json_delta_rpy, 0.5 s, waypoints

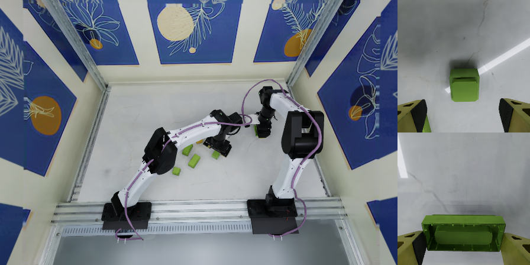R 368 -313 49, -1 -1 -100, 100 -1 -1, 63. L 258 -88 54, 0 -1 -100, -57 -82 1, 63. Camera -113 -5 851, 51 0 -86, -2 -100 -1

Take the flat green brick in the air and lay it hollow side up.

{"right": {"position": {"x": -7.8, "y": 0.2, "z": -34.2}, "rotation": {"roll": 0.0, "pitch": 1.0, "yaw": -1.0}, "grip": 0.57}, "left": {"position": {"x": -13.2, "y": 14.3, "z": -40.4}, "rotation": {"roll": 4.5, "pitch": 1.0, "yaw": 1.5}, "grip": 0.69}}
